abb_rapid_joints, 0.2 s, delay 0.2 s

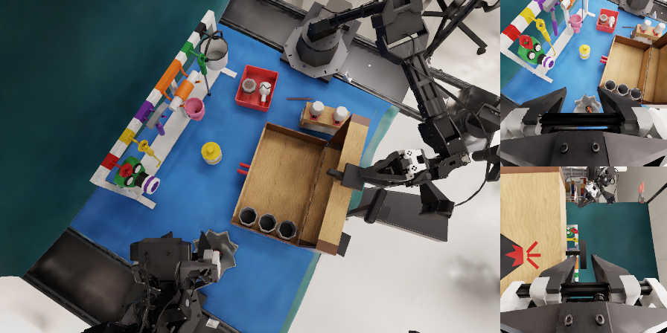R joints 55 36 -22 -86 104 13, -257 -37 294, 77 64 2, -2 0 100, 27. L joints -43 -48 41 41 79 -72, -1 254 282, 35 -61 -71, -86 -51 1, 59. Camera -118 201 891, 12 -22 -97, -87 -49 0
T_ROB_R: MoveAbsJ [54.6,35.6,-22.0,-86.0,104.1,13.1], vmax, fine, tool0;
T_ROB_R: g_MoveTo 26.8;
T_ROB_L: MoveAbsJ [-43.0,-48.4,41.4,40.7,79.2,-72.1], vmax, fine, tool0;
T_ROB_L: g_MoveTo 58.9;

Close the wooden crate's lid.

T_ROB_R: MoveAbsJ [54.1,36.0,-21.8,-86.2,104.4,12.8], vmax, fine, tool0;
T_ROB_R: g_MoveTo 27.9;
T_ROB_L: g_MoveTo 59.9;
